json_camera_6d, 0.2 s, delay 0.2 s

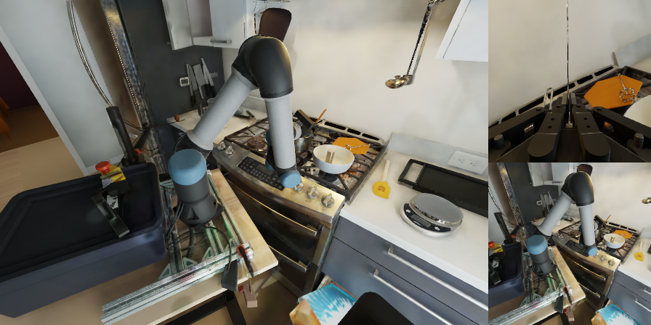R 339 -178 955, 77 -26 59, 54 75 -38, 3. Camera 617, -3 -82 -57
{"arm": {"position": [0.339, -0.178, 0.955], "rotation": [0.340, -0.613, -0.714, 0.542, 0.747, -0.384], "gripper": 0.003}}

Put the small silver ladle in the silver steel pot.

{"arm": {"position": [0.340, -0.176, 0.955], "rotation": [0.340, -0.614, -0.712, 0.541, 0.747, -0.386], "gripper": 0.003}}
